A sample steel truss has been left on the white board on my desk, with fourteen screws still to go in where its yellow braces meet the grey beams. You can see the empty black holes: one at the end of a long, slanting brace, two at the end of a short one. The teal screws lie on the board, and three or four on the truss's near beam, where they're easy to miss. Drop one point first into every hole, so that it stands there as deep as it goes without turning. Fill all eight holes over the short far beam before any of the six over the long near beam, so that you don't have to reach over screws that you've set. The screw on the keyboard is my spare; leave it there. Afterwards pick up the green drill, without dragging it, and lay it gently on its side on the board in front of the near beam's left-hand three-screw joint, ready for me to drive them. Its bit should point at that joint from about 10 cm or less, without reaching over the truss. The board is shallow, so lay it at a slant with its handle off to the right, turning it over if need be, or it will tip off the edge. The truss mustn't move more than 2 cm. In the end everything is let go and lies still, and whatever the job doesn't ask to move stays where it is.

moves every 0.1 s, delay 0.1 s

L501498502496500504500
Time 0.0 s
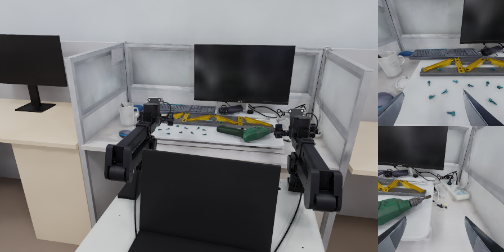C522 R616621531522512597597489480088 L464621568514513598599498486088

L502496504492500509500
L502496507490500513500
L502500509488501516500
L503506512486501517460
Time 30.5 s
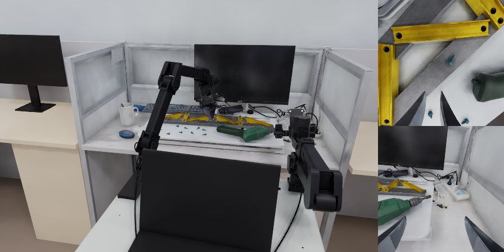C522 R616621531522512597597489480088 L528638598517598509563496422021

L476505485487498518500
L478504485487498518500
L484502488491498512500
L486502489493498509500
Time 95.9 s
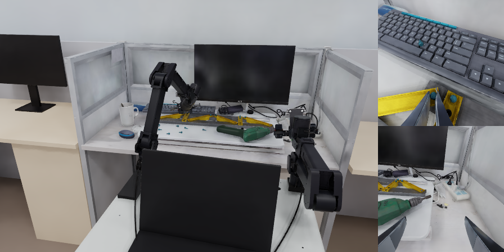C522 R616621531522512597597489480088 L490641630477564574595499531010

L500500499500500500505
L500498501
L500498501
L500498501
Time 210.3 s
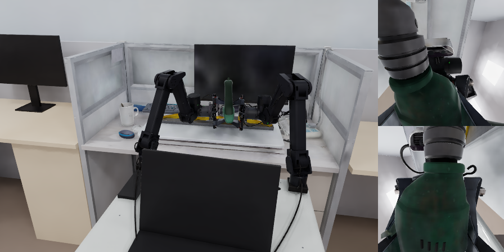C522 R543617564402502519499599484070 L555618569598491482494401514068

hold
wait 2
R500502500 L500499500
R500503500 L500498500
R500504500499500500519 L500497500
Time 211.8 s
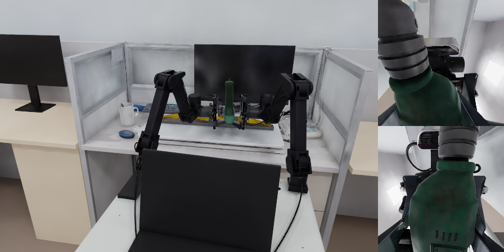C522 R548615563402501518499599487088 L555618568598493481496401514068

R531510494497501499500 L499495501
R532511492496501499500 L500496501
R534513490495505499500 L501496501
R536514488493509499500 L502496501
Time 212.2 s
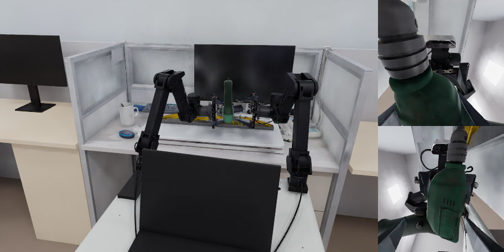C522 R561613561402500521498600491088 L554618569598493481496401515068

R523514492493507500500 L502496501
R523512492493510500500 L502496501
R529512490492515501500 L501497501
R524512494492513501500 L500497501
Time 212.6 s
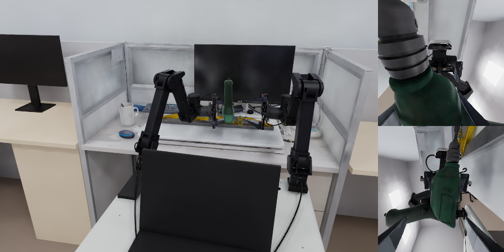C522 R571612557406500533497600492088 L554618569598493481495401515068

R524512495492514501500 L500498501
R526512493491516502500
R523512495491514502500
R519514497491512502500
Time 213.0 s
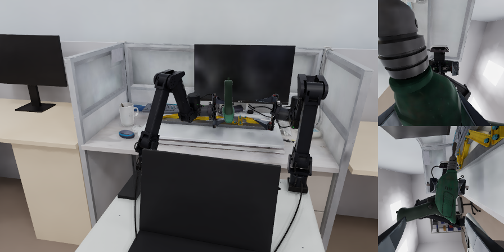C522 R581610555413500549496600493088 L554618569598492481495401514068

R518515497491511502500
R518516497491511502500
R515516498491510502500
R509517499491506503500
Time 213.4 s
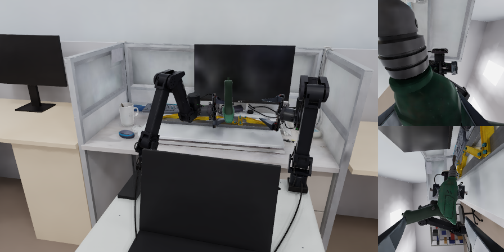C522 R585609553418499558495600494088 L554618569598492481495401514068

R507518499491505503500
R508517499492506503500
R509516499492507502500
R509516500492507502500
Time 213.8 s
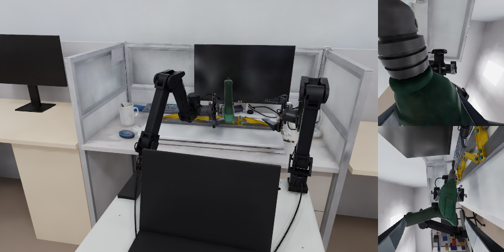C522 R589609553422499563494600494088 L554618569598492482495401514068

R509517499491506502500
R508519499491506503500
R505519500492504503500
R503518501492502503500
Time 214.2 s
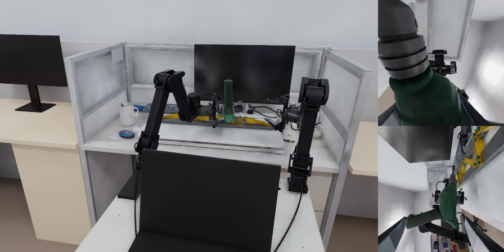C522 R591609552426499567494600494088 L554618569598492482495401514068

R502517501492502502500
R501517500492501502500
R501517500492501502500
R501517500492501503500
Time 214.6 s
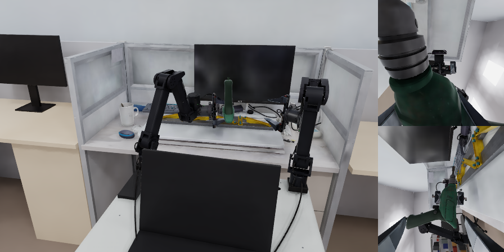C522 R591610552426500567493600493088 L554618569598492482495401514068

R501514500494501502500
R501509500496501501500
R500504500
R500502500
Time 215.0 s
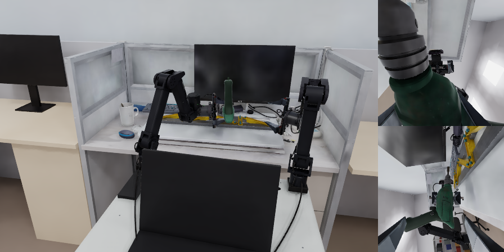C522 R591613552426502568491599487088 L554618569598492482495401514068

hold
hold
hold
L500500500499500501490
L499500500499499503490
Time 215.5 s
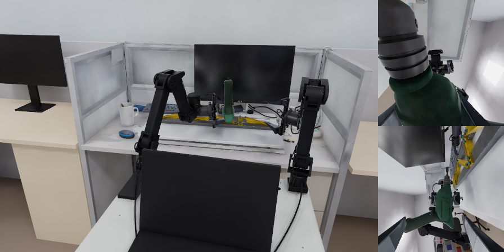C522 R591613552427502568491599487088 L554617569598492482495401514068

L499501500498499506490
L498504500497498508490
L497507499496498510490
L496508498496498511490
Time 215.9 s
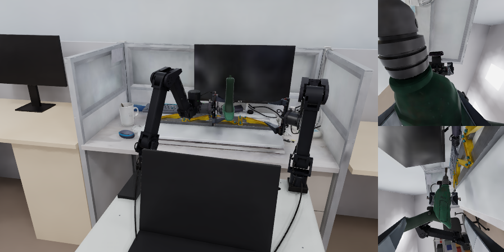C522 R591613552427502568491599487088 L554616570599499486501401516068

L495508496496498512490
L494507495497500512490
L494505493497501512490
L494503492496502512490
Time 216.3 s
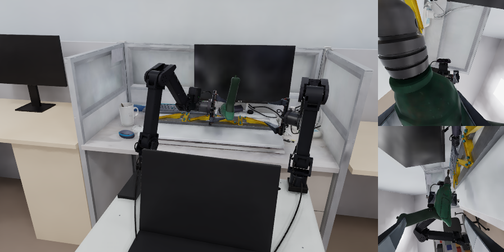C522 R591613552427502568491599487088 L551619572599515495516404522068

L493501491496502512490
L493500489495503511490
L493500487495504512490
L494499486494505512490
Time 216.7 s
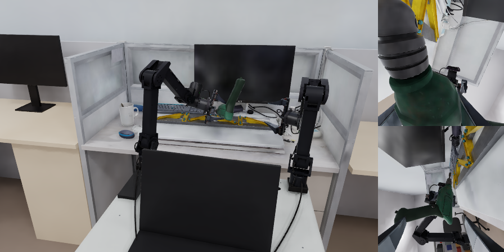C522 R591613552427502568491599487088 L547622574594535502533410529068

L493498485493504513490
L493498484492504513490
L494499483491503513490
L495499484490503513490
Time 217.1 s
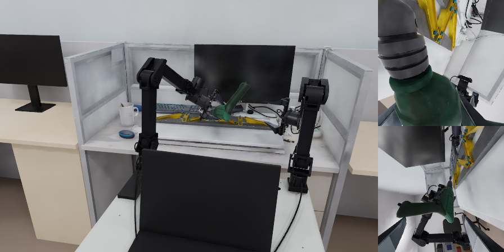C522 R591613552427502568491599487088 L542624574581558507551423537068

L496500484489503513490
L497500484488502512490
L499504484488501513490
L499508483486501514490
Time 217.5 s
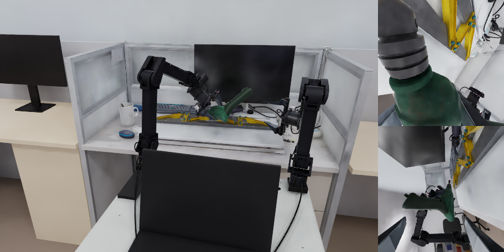C522 R591613552427502568491599487088 L537626575564576510565439546068

L500509484486500513490
L501510484486499513490
L502511485486498514490
L504509483485498514490
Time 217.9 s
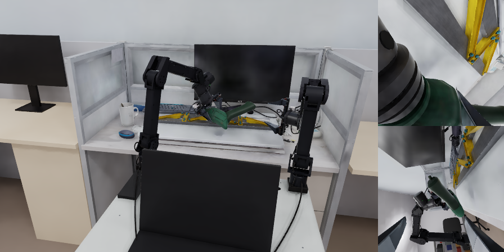C522 R591613552427502568491599487088 L533630575542590509573461556069

L505509482485498514490
L503510482485497515490
L501511482485497515490
L500510482485497515490
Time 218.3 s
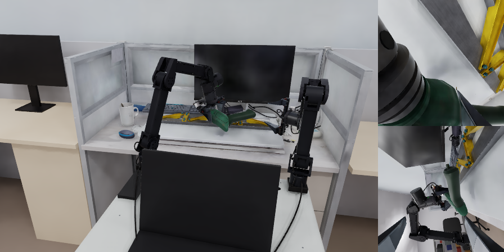C522 R591613552427502568491599487088 L534632575521598505574481564069

L499508481486497513490
L498507480486498511490
L497511480488500507490
L497517481489502503490
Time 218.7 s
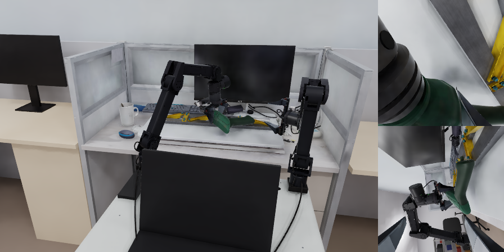C522 R591613552427502568491599487088 L534633575508600502572493569069

L497520482490503501490
L498521482490503500490
L499519483491503500490
L500517483491503500490
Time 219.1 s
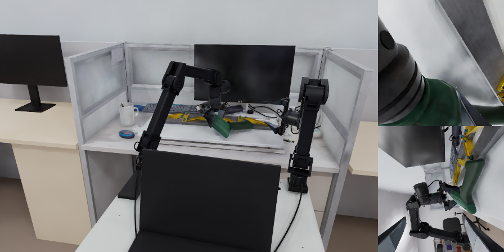C522 R591613552427502568491599487088 L533640574507600501572494570069

L499512483491503500490
L498513484491503500490
L498514484491503501490
L498515484491503501490
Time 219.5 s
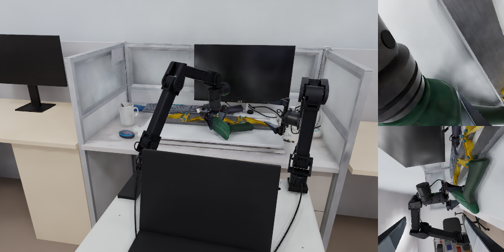C522 R591613552427502568491599487088 L534641574508600501572494569069

L498516484491503501490
L499518483491503501490
L499516482491503501490
L500515481491503501490
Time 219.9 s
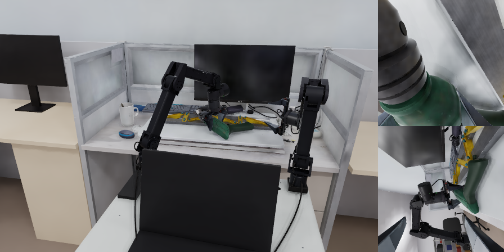C522 R591613552427502568491599487088 L533643575508600502572493569069

L500515480490503501490
L501514480490503501490
L501513479490503501490
L501513479490503501490
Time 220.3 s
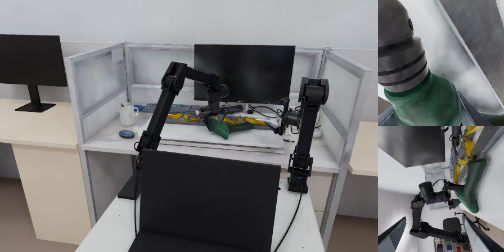C522 R591613552427502568491599487088 L533644576508600502572493569069

L501513479490503501490
L501513479490503501490
L501513479490503501490
L501512480490503501490
L501512480490503501490
L501512480490503501490
L501512480490503501490
L501511480490503500490
L502510480487504497490
L503509479484504494490
L504506478481505491490
L505502476479505489490
L506497473478506488490
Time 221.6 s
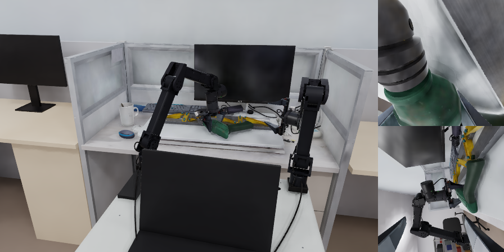C522 R591613552427502568491599487088 L533645576514599494571494570069

L506492470477507488490
L507490467478507489490
L505489468481507492490
L503491471484506494490
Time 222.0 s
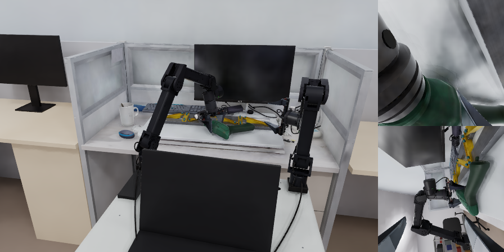C522 R591613552427502568491599487088 L534645572522596481573497568069

L503490474486505494490
L504490476487504494490
L505489477487503494490
L505489478488503494490
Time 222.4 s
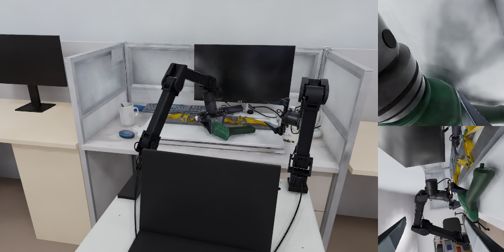C522 R591613552427502568491599487088 L534645568521594474575502566069

L505490478488503495490
L505490480489503495490
L504489481489502494490
L504489481490502494490
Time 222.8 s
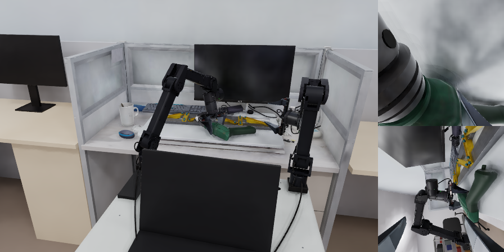C522 R591613552427502568491599487088 L534646568520594473576503565069

L504489482490502494490
L504489482490502494490
L504489482490502494490
L504490484491501495490
L505491489493500495490
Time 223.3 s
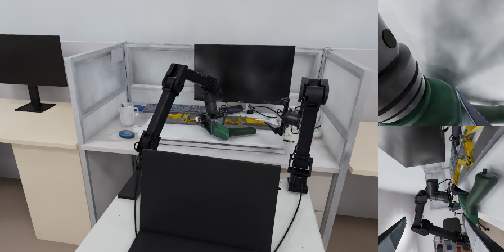C522 R591613552427502568491599487088 L534645565521593468577505564069

L505493494496500496490
L503495497498500497490
L502496499
L501497500
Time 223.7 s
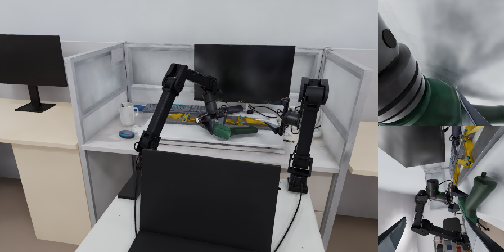C522 R591613552427502568491599487088 L535644563523591464577505564069

L501498500
hold
hold
hold
